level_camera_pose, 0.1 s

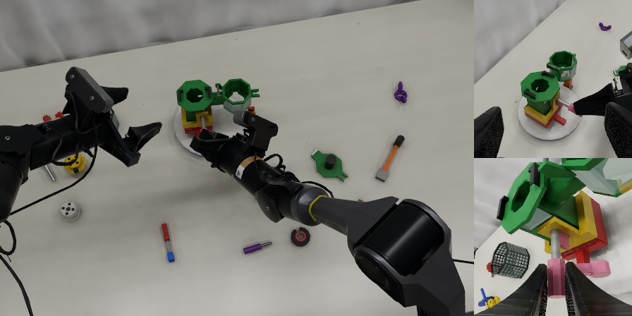R -51 880 449, -55 45 70, 69 71 9, 13. L -161 739 423, 64 49 59, 67 0 -74, 79. Camera 986, 0 91 42, 100 0 0
R487720362445545570569571509013 L460685356564549559567500426079

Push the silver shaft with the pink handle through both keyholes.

R487720364445546570570571508000 L460685356564549559567500426080
